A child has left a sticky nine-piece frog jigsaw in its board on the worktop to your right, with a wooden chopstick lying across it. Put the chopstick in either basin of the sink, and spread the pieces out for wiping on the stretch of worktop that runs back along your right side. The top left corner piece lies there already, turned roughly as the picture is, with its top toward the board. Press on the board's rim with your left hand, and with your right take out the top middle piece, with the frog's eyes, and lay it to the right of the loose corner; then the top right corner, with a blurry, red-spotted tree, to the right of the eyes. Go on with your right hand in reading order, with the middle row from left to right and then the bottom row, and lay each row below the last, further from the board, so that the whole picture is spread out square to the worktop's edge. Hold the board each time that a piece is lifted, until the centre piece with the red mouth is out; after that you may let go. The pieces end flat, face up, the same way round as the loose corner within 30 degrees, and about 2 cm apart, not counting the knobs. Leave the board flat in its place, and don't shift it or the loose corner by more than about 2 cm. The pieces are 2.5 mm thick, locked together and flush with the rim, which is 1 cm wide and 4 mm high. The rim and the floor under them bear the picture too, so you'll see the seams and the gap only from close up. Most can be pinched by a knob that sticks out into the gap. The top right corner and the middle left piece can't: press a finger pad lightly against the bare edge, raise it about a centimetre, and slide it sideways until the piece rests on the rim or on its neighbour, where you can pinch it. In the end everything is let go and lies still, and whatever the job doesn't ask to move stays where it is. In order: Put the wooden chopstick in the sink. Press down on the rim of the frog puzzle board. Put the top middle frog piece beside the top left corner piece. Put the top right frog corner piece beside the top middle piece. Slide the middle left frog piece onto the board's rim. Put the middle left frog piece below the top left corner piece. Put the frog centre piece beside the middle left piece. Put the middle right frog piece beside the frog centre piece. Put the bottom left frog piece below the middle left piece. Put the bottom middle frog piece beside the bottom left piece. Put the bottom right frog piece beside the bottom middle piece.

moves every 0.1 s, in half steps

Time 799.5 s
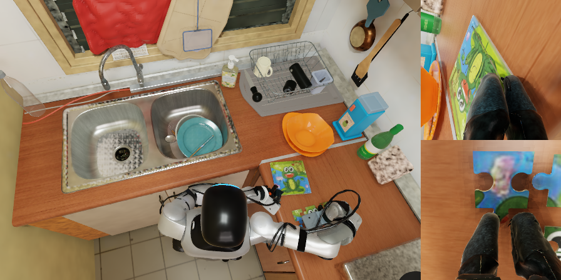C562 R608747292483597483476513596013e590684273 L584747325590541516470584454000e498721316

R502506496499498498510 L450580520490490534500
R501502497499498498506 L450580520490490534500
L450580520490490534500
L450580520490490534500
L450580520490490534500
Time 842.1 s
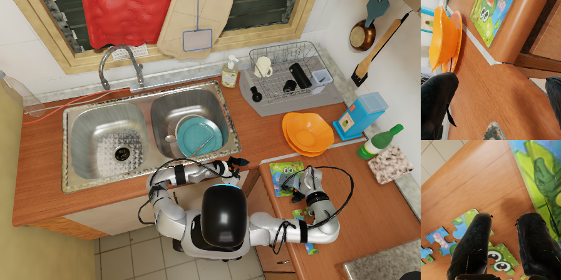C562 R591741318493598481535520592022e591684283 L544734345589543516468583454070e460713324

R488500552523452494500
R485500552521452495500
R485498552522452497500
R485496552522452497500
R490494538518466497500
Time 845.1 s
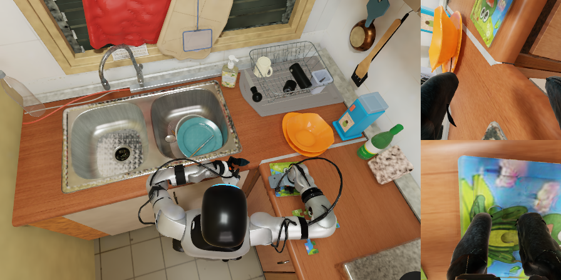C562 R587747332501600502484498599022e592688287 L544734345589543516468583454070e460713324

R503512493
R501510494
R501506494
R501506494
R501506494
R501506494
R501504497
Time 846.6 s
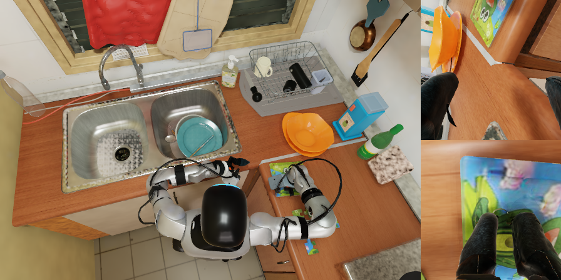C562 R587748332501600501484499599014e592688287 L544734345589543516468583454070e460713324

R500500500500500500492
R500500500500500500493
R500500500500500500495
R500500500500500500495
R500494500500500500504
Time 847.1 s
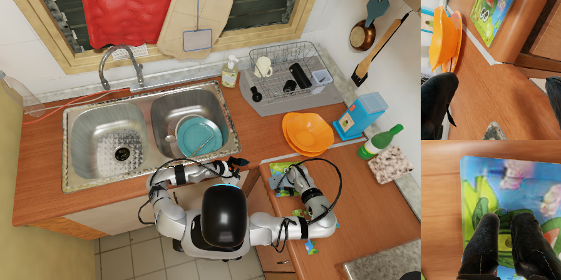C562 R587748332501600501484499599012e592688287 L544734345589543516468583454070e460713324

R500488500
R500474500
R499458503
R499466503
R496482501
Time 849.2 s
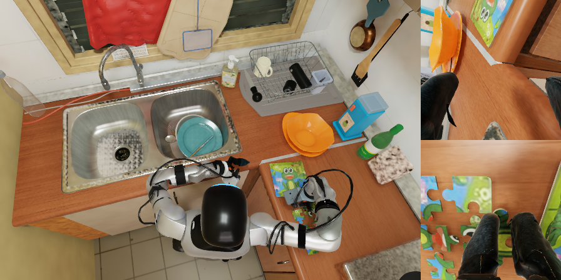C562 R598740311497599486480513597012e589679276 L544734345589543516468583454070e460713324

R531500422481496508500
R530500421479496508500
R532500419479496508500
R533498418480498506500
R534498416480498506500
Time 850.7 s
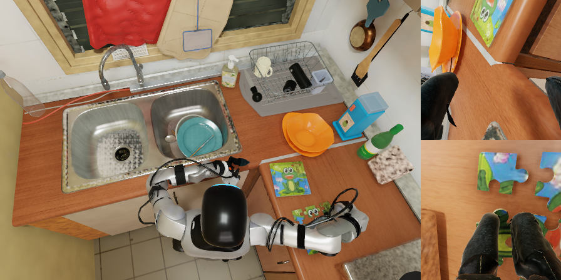C562 R612740281490593464472532590012e589679275 L544734345589543516468583454070e460713324

R505512475491500501500
R505516475488500501500
R505516475488502501500
R504510478490502500500
R504504478493502500500
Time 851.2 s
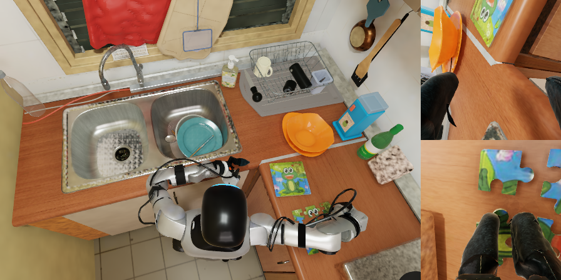C562 R613742280490592462471534590012e590680276 L544734345589543516468583454070e460713324

R502502479493502500500
R501502480493502500500
R499502481493502500500
R499502481491502501500
R501500484493502500500
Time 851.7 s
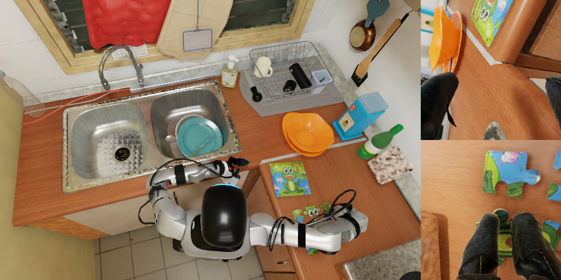C562 R613742278489591460471536589012e590680276 L544734345589543516468583454070e460713324

R500500490
hold
hold
hold
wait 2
R502506499
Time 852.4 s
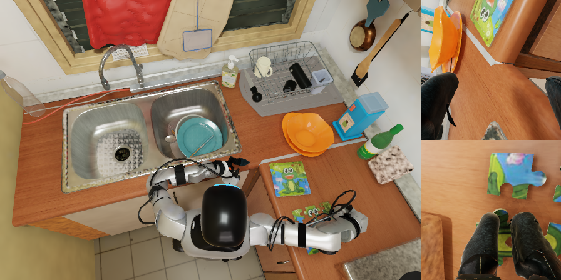C562 R613742278489591459471536589012e590680276 L544734345589543516468583454070e460713324

R500512500
R502510499499500498514
R501506502500500500510
R499502503500498500506
hold
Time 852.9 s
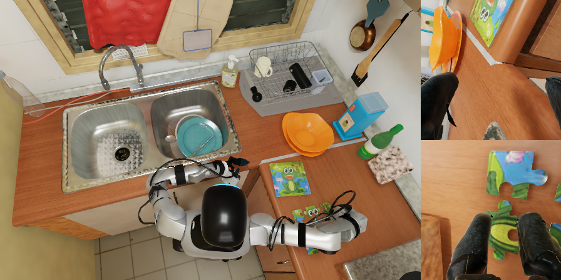C562 R613744277489591459472537589022e590681276 L544734345589543516468583454070e460713324

hold
hold
R501480502
R501460502
R495468525506516498500
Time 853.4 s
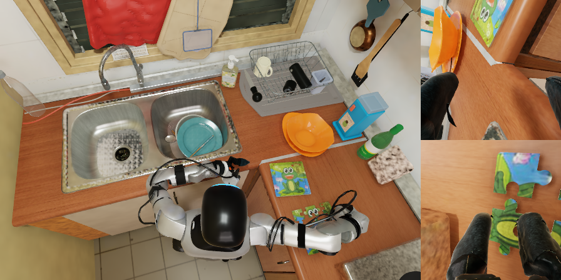C562 R613740277490590458472538588022e589680276 L544734345589543516468583454070e460713324

R491486550508534494500
R487498565510544490500
R486502571510548490500
R486502568510548490500
R487500570510548490500
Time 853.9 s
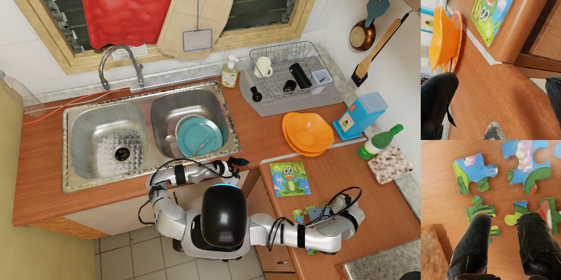C562 R612739288486593466505535594022e589679276 L544734345589543516468583454070e460713324

R486502571511548492500
R486502571511548492500
R486500571512548489500
R487500572512546489500
R487500572510546490500
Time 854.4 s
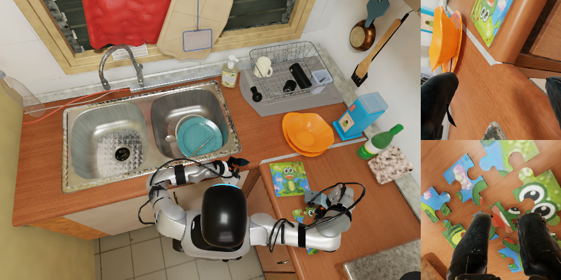C562 R610739300484596476536528589022e590680277 L544734345589543516468583454070e460713324

R487500572510546490500
R487500570510548490500
R489500568511546488500
R490500570511546488500
R490500570511546488500
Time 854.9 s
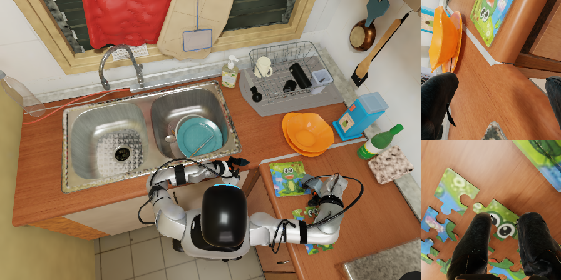C562 R608741315485598488569519570022e591684283 L544734345589543516468583454070e460713324

R492500569511546488500
R492498566510546486500
R494498568510548486500
R494498568511548485500
R494498568511548485500
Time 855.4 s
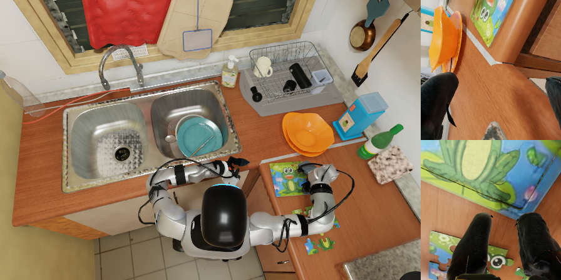C562 R605742328492600497590509542022e591690292 L544734345589543516468583454070e460713324

R495496562511544488500
R498494546509532492500
R501496536509526492500
R498498536507522493500
R493500539508520494500
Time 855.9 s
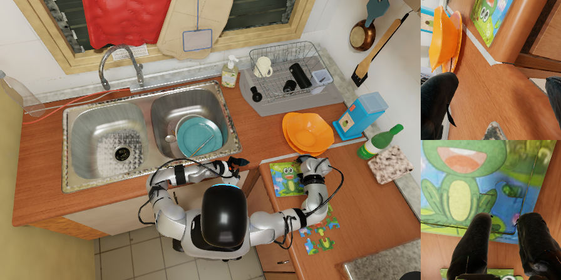C562 R604743335498600501598502520022e590693300 L544734345589543516468583454070e460713324

R497496531508514494500
R500500522507508495500
R498502518505504497500
R495508518
R495508518506502498500
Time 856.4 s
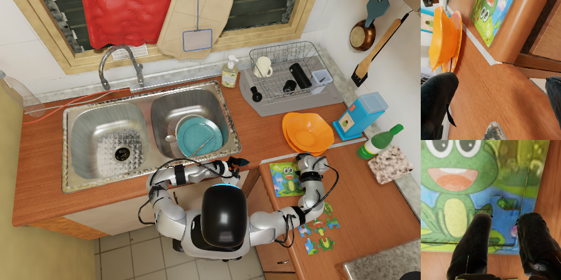C562 R604746338501600502599499513022e588695303 L544734345589543516468583454070e460713324

R495510518506502498500
R493502517507500500500
R491498516506498501500
R492494513506498501500
R494494512
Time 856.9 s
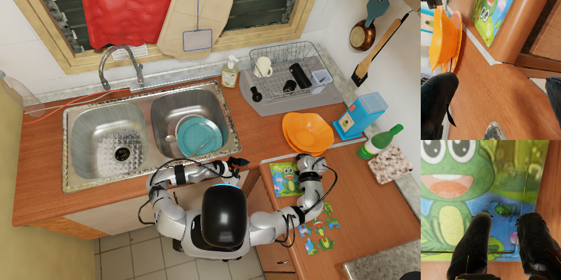C562 R605747338502600503599498511022e588697303 L544734345589543516468583454070e460713324

R491494511504496502500
R492494513504496502500
R492494510
R496496505
R498498504
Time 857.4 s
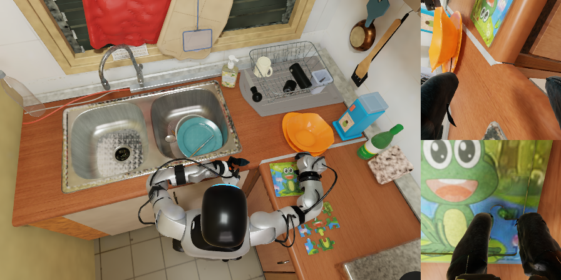C562 R604747339501600504599498512022e588697303 L544734345589543516468583454070e460713324

hold
hold
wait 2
R500500500500498500500
R498502501500496500500
R498506501
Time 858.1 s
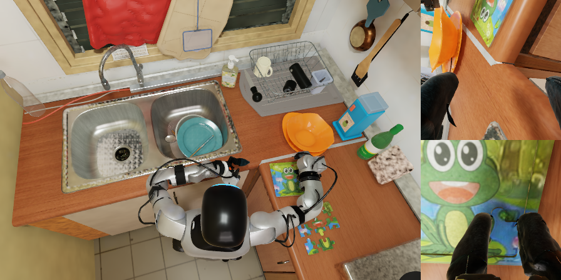C562 R603747340501600505599498513022e588697303 L544734345589543516468583454070e460713324

R499512498
R499516498
R497516499
R497510502501496502500
R496508505
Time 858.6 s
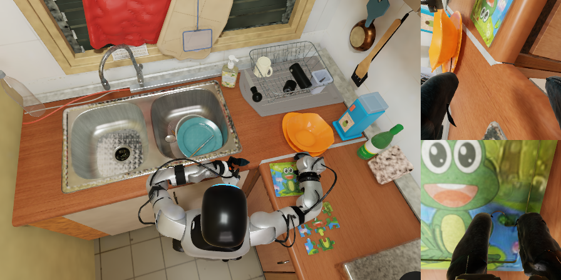C562 R604748340502600505599497514022e588698303 L544734345589543516468583454070e460713324

R493508507498492501500
R491508511498488501500
R492508506497490499500
R492508506497490499500
R491508508496490501500
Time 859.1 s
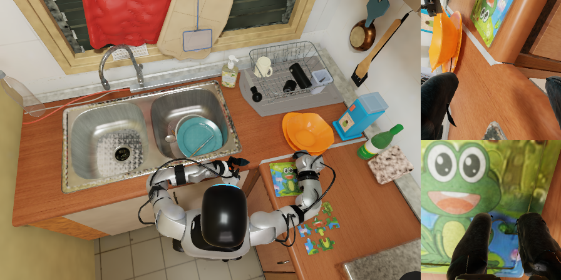C562 R603748343501600506598497519022e587698304 L544734345589543516468583454070e460713324

R491508508496490501500
R496508501496494501500
R498506497
R498502494
R498500494
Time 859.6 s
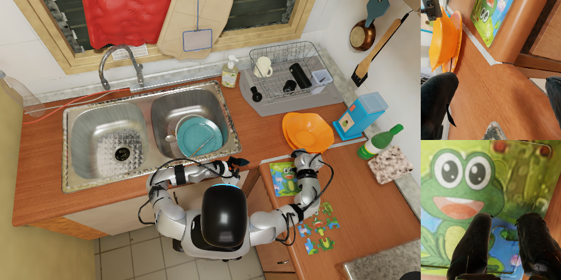C562 R602748344501600506597498522022e587698306 L544734345589543516468583454070e460713324

R500500493
R501500494
R502500496
R504500495
R504500495
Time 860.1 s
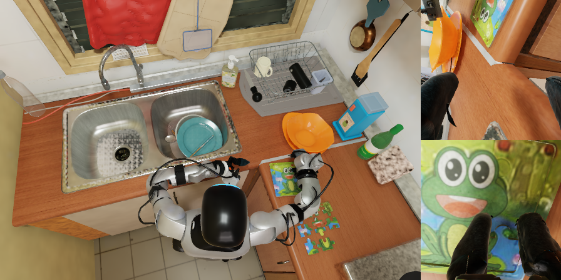C562 R602748343500600505597499523022e587697306 L544734345589543516468583454070e460713324

R503500498
hold
hold
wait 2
R505498494500510500500
R510498486500520500500
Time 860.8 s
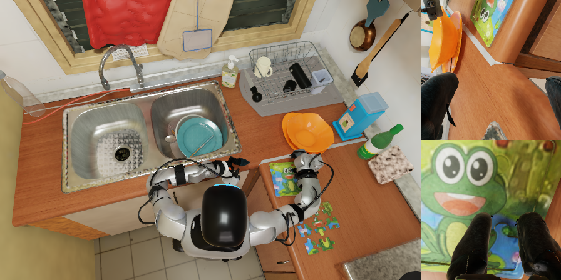C562 R602748342501600504598498520022e587697305 L544734345589543516468583454070e460713324

R509498482500518500500
R505500482501510502500
R499502491502502503495
R496502498502500503495
R494500502502500503489
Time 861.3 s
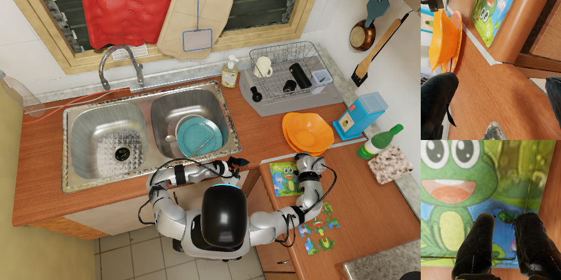C562 R604748339502600504599498514016e588697303 L544734345589543516468583454070e460713324

R496500501501500502490
R496500501501500502492
R497500499501500502493
R497500499501500502495
R498500501501500502495
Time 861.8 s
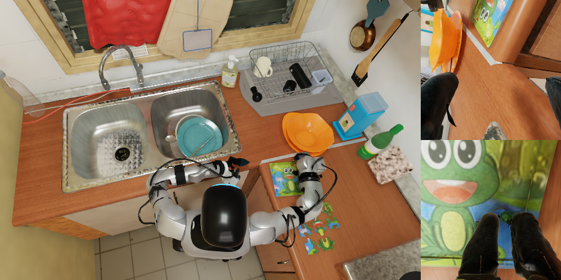C562 R604748340502600505599498514012e588697303 L544734345589543516468583454070e460713324

R498494501500500500504
R500490500
R500474500
R502464499
R503472498
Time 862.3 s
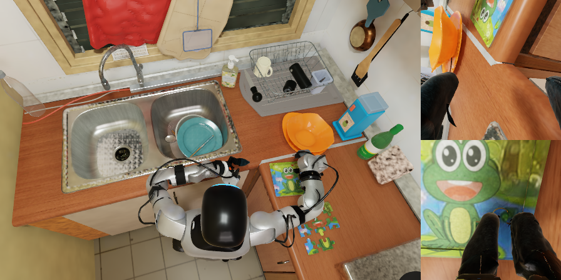C562 R603743340500600506599499514012e588695303 L544734345589543516468583454070e460713324

R505490494
R504500495
R504498499
hold
hold
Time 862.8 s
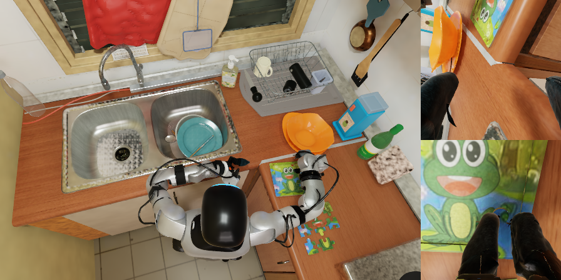C562 R603743340501600505599498514012e588694303 L544734345589543516468583454070e460713324

hold
hold
hold
hold
R515502475500498500500
R530502448498496501500
